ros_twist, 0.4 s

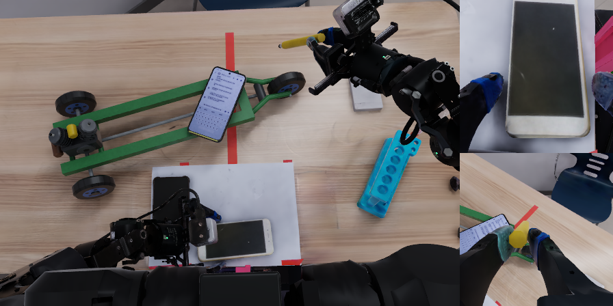R 400 -120 297, 70 55 -45, 62 -79 0, 13. L 134 48 13, 4 -78 -63, -100 -7 1, 83. Camera 12 15 890, 33 1 -94, -4 -100 -2

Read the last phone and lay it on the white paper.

right_twist: {linear: {x: 0.000, y: 0.000, z: 0.000}, angular: {x: 0.00, y: 0.00, z: 0.00}}
right_gripper: {position: 0.000}
left_twist: {linear: {x: 0.000, y: 0.001, z: 0.015}, angular: {x: 0.00, y: 0.00, z: 0.00}}
left_gripper: {position: 0.085}
